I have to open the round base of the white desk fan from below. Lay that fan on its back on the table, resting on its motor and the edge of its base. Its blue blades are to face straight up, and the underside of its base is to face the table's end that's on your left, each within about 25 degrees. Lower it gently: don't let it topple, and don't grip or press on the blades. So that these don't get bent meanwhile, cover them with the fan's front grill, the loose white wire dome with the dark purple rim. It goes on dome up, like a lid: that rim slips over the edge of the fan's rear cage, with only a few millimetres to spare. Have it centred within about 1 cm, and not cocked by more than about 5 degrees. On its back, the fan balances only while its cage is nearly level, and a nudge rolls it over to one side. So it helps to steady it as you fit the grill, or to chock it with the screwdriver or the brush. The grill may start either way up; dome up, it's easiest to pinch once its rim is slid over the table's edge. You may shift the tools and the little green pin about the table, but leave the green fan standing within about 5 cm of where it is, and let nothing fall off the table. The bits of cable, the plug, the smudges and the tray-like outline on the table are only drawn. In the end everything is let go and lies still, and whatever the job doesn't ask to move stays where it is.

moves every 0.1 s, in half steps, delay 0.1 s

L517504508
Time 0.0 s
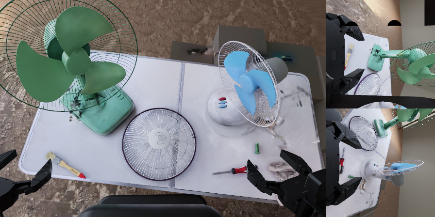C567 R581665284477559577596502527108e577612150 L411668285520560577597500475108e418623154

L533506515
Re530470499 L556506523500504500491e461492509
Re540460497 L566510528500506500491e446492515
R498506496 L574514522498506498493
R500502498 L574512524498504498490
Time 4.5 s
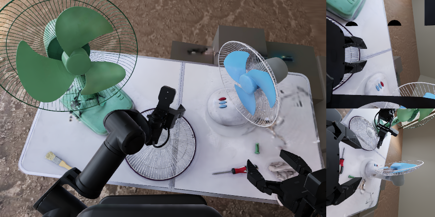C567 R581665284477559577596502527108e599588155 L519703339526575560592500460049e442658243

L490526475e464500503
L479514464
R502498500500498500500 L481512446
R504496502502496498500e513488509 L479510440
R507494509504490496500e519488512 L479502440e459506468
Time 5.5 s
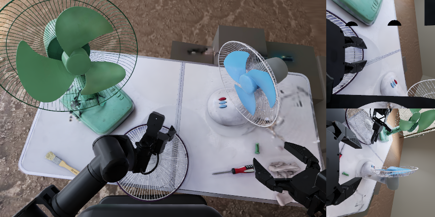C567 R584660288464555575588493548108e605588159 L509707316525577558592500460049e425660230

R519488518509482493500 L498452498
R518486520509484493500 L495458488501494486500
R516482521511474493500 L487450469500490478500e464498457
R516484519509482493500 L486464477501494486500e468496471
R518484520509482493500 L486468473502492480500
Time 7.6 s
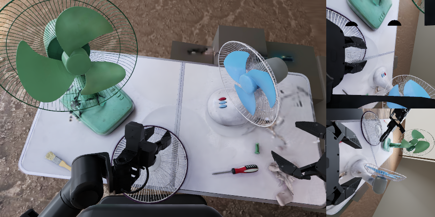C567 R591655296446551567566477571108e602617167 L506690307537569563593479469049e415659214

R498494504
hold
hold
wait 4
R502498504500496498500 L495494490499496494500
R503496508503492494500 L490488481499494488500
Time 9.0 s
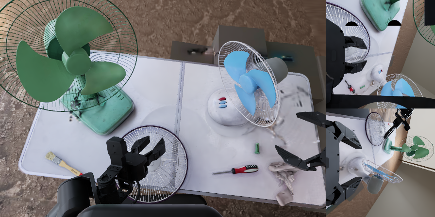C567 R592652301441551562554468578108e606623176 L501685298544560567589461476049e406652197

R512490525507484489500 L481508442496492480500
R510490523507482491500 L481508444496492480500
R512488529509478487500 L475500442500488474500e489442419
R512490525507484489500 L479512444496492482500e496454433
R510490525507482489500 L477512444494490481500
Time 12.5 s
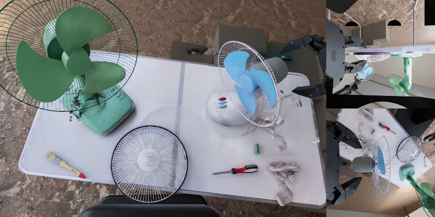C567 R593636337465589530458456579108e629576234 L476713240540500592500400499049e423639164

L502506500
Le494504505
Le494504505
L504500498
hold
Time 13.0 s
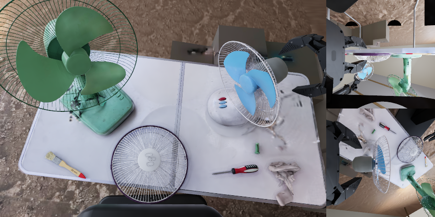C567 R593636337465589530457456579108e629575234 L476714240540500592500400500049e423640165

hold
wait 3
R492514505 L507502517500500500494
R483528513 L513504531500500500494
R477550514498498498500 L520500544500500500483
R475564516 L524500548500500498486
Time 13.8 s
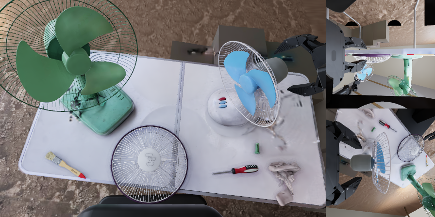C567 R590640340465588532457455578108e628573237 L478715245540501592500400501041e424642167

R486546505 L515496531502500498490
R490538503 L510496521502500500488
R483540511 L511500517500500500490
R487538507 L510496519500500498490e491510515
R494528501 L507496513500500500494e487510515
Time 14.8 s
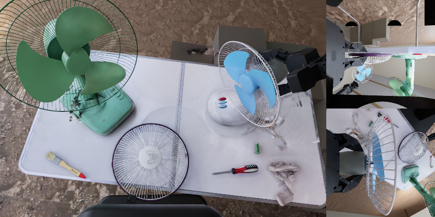C567 R585652343466589530457457579085e625570245 L481714252540500592500400500016e423645171

R500502498500498500460
R500502498500498500460
R500494498498500502490 L500488498
R500488498498500504490 L500474498
R500480500497500508490 L502460498
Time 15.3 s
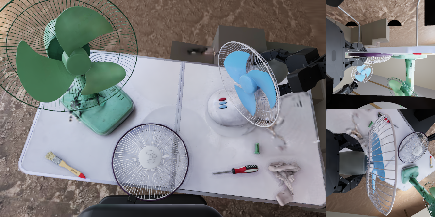C567 R585652343465589529456457579085e625570245 L481713252540501592500400501016e422644170

R498476502497500510490 L504454498
R493472507499500510490 L502458500
R491472509501500508490 L502466500
R491470511501500508490 L502472500
R491470511503500508490 L502478500
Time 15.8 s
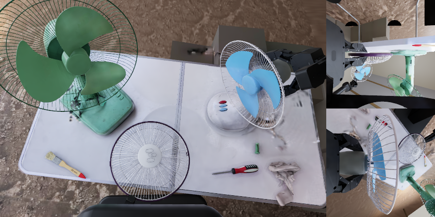C567 R586651341461589525459459582085e624570246 L481705252540501592500400501016e418639166

R489472513503498506490 L502482500
R489472513503500508490 L502482502
R491472513503500508490 L504482502
R491472511503500508490 L502482500
R491474511501500506490 L502484500
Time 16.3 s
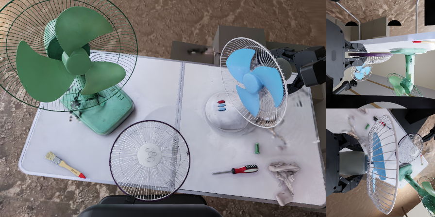C567 R586649341458587523461459582085e624570247 L481702252540501592500400501016e416638165

R489472511503498508490 L502484500
R489474513505498506490 L502488502
R491476513504500504490 L502492500
R491478513 L502494500
R491476513506500504490 L502494500
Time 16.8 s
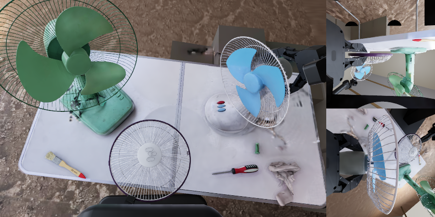C567 R586649341456587522461460583085e623570248 L481701252540501592500400501016e416637165

R491476513506500504490 L502494502
R491476513506500504490 L502494502
R491476513506500504490 L502494500
R489476513506500504490 L502496500
R489476513506500504490 L502496500
R491480509 L502496502
R493484507 L502496502
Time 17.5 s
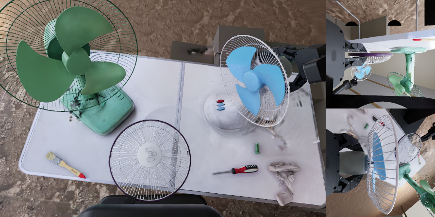C567 R585648342455587523461459582085e623570247 L481700252540501592500400501016e415637165

R493484507 L502496502
R495484508 L502496502
R495484508 L502496502
R493484507
R493484507
R493484507
R495484508
R495484508
R493484507
R493484507
R493484507
R495484508
R495484508
R486484499504502502490 L494492499502502500490
R479482488504506502490 L490484499502504498490
R463480467502508504490 L480474494502510498490
R452480456504512504490 L472464494504512498490
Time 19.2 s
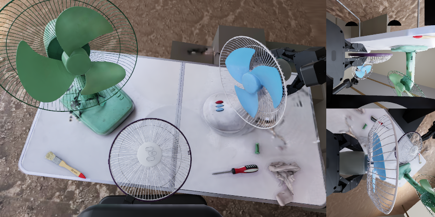C567 R583648339457587524464459584085e626573242 L480697252542499591499400499017e412636165

R457478466505508506490 L476474498502508500490
R453474468505506506490 L478472498502508498490
R453476460504512504490 L474466496502512498490
R451480458504510504490 L472468496502512500490
R447476459507508507490 L478470500502510498490
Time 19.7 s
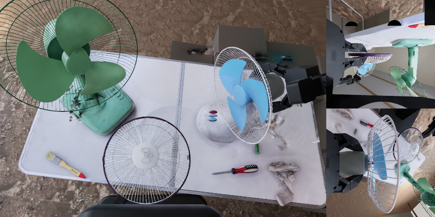C567 R574648327459587527474460588085e630591226 L474688252551495586497400496017e400629168

R454480456506512504490 L480468502502512498490
R456488454504510504490 L482472502502510498490
R454492452504510502490 L487478507502510500490e473478512
R458494450504514502490 L493478511500512500490e473480514
R462494455502508502490 L493482511500510500490
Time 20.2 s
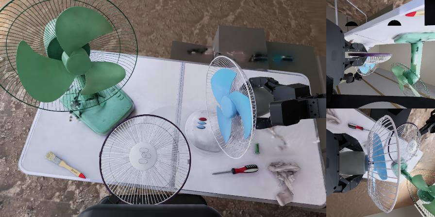C567 R564646315460585534485458589085e628607214 L471681253559493580495400494017e390623172

R475502462501508506490 L495480514500510500490
R490506471503512508490 L496478518500512500490
R515512487501510514490 L494474522502514500490
R534514499498508518490 L494474522500516500490
R561510509500514524490 L496474520500514500490
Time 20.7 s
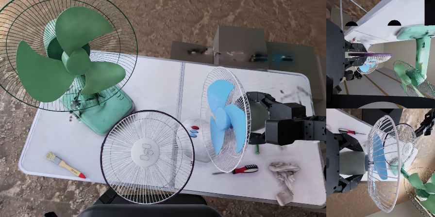C567 R563649307454581536497458591085e622616203 L469674258569492572494400494017e381619180

R572506508500516528490 L498472520502514500490
R552508506498512518490 L499484512500508500490
R552514500498512518490 L503486514500508500490
R565516496498514524490 L507484517498512500490
R556516497496516520490 L505484516502508500490
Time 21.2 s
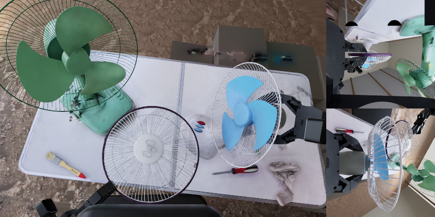C567 R575649308443571541513459590085e617623195 L470669261575491566493400495017e375615188

R553522491498514520490 L509484517502508500490
R560526485500516526490 L514484519500512500490
R549524488496514520490 L510484519502508500490
R546528482498514518490 L508486519500508500490
R554534475500516524490 L512484521498510500490
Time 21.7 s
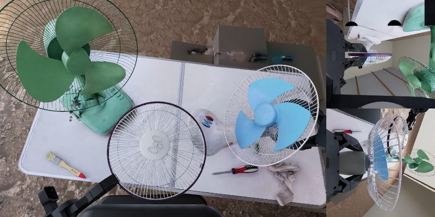C567 R588652306436559549532462587085e610629190 L473665265580490559492400495017e372614194

R546532480498514520490 L510484519502508500490
R536538475496514518490 L511484517502508500490
R537548467498518522490 L514482521500510500490
R528544472498516518490 L510484519502508500490
R494554475496514518490 L510484519502510500490
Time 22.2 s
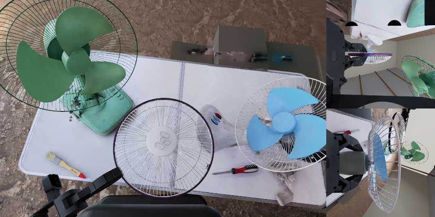C567 R600658301434545560551468580085e602634185 L476661269584490553491401495017e370613200

R468566473500514522490 L514482523500512500490
R470556477496508518490 L508482521502508500490
R457546488497502514490 L509486515502506500490
R444538501503500512490 L515488515500508500490e502508504
R434546500503500514490 L514484519500508500490
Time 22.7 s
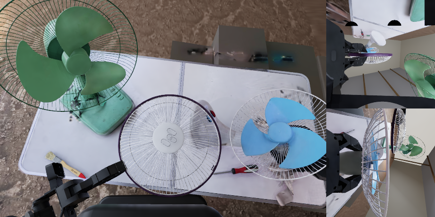C567 R596669298435535567563475574085e593639181 L479658273588490545491401496017e369613205

R432544502503500514490 L522486520500506502490
R431542506503500514490 L535490517500506502490
R431540508503498512490e486510503 L539488513500504500490
R431540510503498512490e494506505 L547490514500504502490
R431544506503496514490 L555492513500504502490
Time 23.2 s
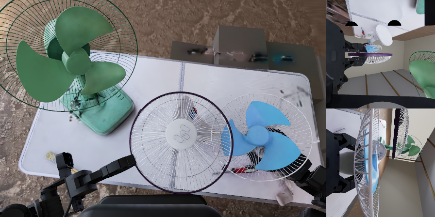C567 R581679300433526570567480572085e584644181 L487656277591492541492400497017e372619205

R435540504503496512490 L551490510500504502490
R439540507505498514490 L557492511498504502490
R443540509507498517490e496516528 L565492512500506502490
R453530508503498512490e512506521 L549490510
R466526503503496510490 L547494512498502502490e538546499
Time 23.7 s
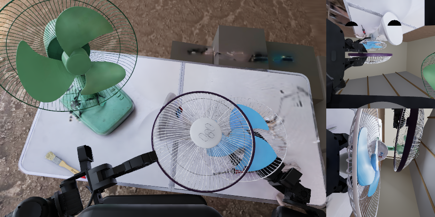C567 R568691302431515571569487571085e581649187 L503654279593494536495400497017e381633204

R470528501505496512490 L557498511497504506490
R472526502503496510490 L549492510
R480516502503496508490e510504525 L537494511500502502490
R486512501503498506490e518500520 L534500507498504502490
R488510501 L530498505
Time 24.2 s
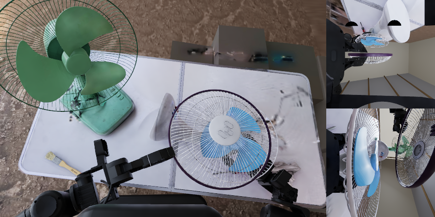C567 R565697302429507571570490571085e581651193 L515653281594498533498400499017e389643205

R488508501502498502490 L524498506498502502490
R488504501504498504490 L520500504
R488502501 L516498503e518514500
R488500501e513498509 L512500503
R490500501e517496508 L510502505
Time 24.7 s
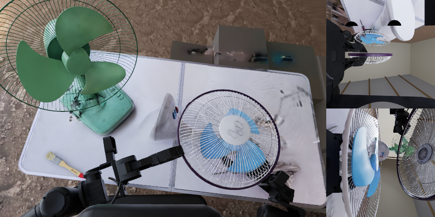C567 R565699302430505571570491571085e581652196 L520652282595499532499400499017e393646207

R490502499 L510502505
R490502497500496502490 L510502501498502502490
R490504497 L510502501
R490504497 L506500503
R490504497
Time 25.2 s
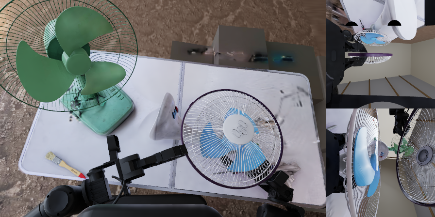C567 R565699303429504571570491571085e583652197 L523652283595500532500400500017e395648207

R490504497
R490504497
R492504495
R492504495
R492504495
R494504496
R494504496
R492504495
R494504496
R494504496
R494504496
R494504496
R494504496 L512518505
R494504496 L521534508502500502490
R494504496 L531550509
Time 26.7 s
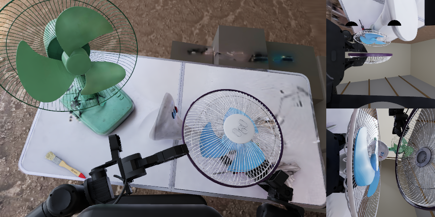C567 R564699303429504570570491571085e583652197 L524655284595500532500400500016e397650208

R496504498 L535558511502500504490
R496504498 L531554511
R496504498 L531552509
R498504498 L533558511502502502490
R498504498 L528548506
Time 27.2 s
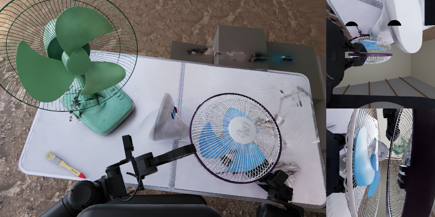C567 R564699303429504570569491571085e583652197 L532669287595502532503400498017e406655211

R498504498 L516536505e526510500
R498504498 L510532503500500502490e522508496
R498504498 L504528502
R498504498 L500520500
R498504498 L492514495
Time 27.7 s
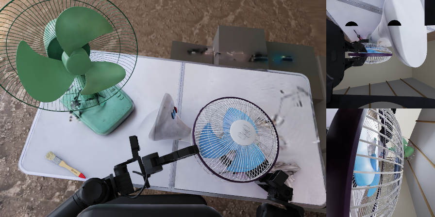C567 R564699303429504570569491571085e583652197 L536677288595503532504400498017e411657212

R498504498 L484514495500500500490
R498504498 L479518492
R498504498 L477518492500500498490
L478520494
R504504500 L482524494500500500490
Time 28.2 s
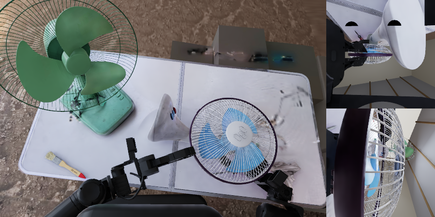C567 R563699302428504569569491572085e583652198 L532678287595500531501400497017e410657212

R506504501 L488524495
R508504501 L490524497500500500490
R510504501 L492522499
R510504503 L494520501500498500490
R512504503 L494518501500498502514
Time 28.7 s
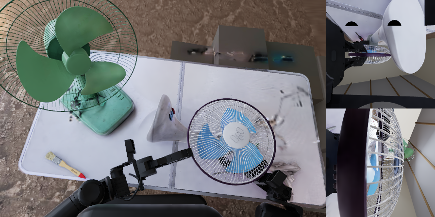C567 R562699302427504569568491573085e583652198 L531680286595497531498400496017e410657212

R512504503 L494514501
R512504503 L492512499500500502505
R512504503 L494508496
R512504503 L488510495
R512504503 L485508493
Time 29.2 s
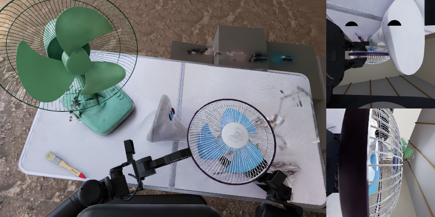C567 R562699302427504569568491573085e583652198 L530681286595497531498400496024e409656211

R512504503 L471508487500500502513
R512504503 L459508482500500502513
R512504503 L451482482500500502540
R512504503 L450450480498500502537
R512504503 L462426481500500502540e455466466
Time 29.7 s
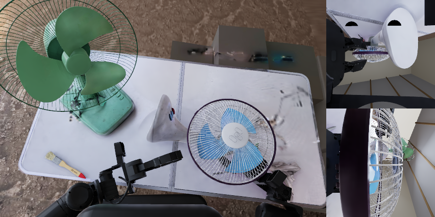C567 R562699302427504569568491573085e583652198 L521678284595497531498400496051e402653209

R512504503 L471418481500500500540e463470467
R512504503 L485450489500500500538
R512504503 L495490494502500502526
R512504503 L498506496500500502513
R512504503 L498506498
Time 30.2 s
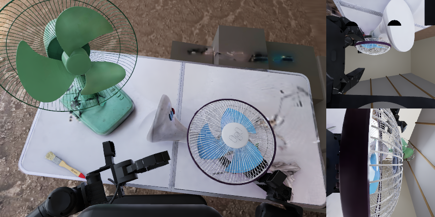C567 R562699302427504569568491573085e583652198 L517665281595497531498400496107e395647204

R512504503 L498506498
R512504503 L498506498
R512504503 L498506498
R512504503 L498506498
R512504503 L498506498
R512504503 L500504498
R512504503
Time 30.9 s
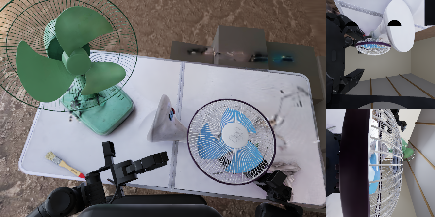C567 R562699302427504569568491573085e583652198 L516666281595497531499400496108e395647204

R512504503
R512504503
R506504501500502500523
R500506498500500500523
R502502498500502500520
R508490505502504500510
R527490488500504500500
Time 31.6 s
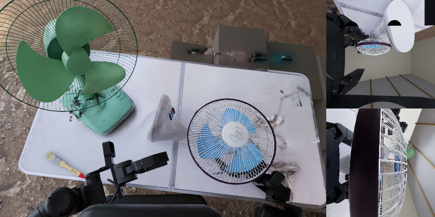C567 R561700301426505568567491574107e584651197 L516666281595498531499400496108e395647204

R546492474498504498500e528482480
R561494465498504496500e534476475
R562494459499504494500
R560496461496504496500
R565492465496508496500
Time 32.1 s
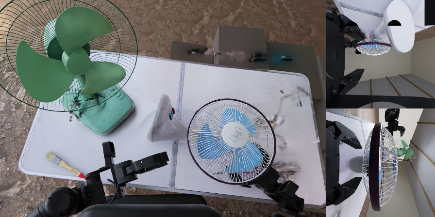C567 R571700292427508568567492573108e588648192 L516666281595498531499400496108e395647204

R573488472499514494500
R573488472499514494500
R572488474496514496500
R574486474497514494500
R574488474497514494500
